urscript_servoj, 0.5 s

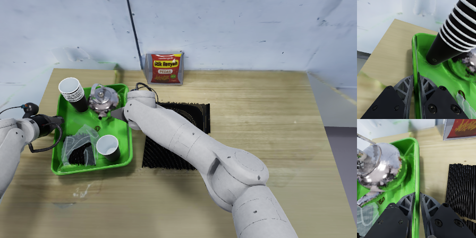R joints -35 -91 19 -55 103 33 -44, 547 153 67, 41 35 -84, 18 -94 -29, 10. L joints 83 -44 -84 -79 -63 45 4, 525 414 68, 66 -9 -75, 12 -97 23, 10. Camera 98 -47 832, 50 1 -87, 3 -100 0
servoj([-0.6051, -1.5962, 0.3340, -0.9540, 1.8031, 0.5735, -0.7745]) # right
rq_move(225) # right
servoj([1.4416, -0.7595, -1.4634, -1.3857, -1.1080, 0.7864, 0.0680]) # left
rq_move(224) # left

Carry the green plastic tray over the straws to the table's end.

servoj([-0.6435, -1.3471, 0.4015, -1.2781, 1.8966, 0.6134, -0.9047]) # right
rq_move(255) # right
servoj([1.4586, -0.7989, -1.4395, -1.6083, -1.2764, 0.8432, 0.3543]) # left
rq_move(255) # left
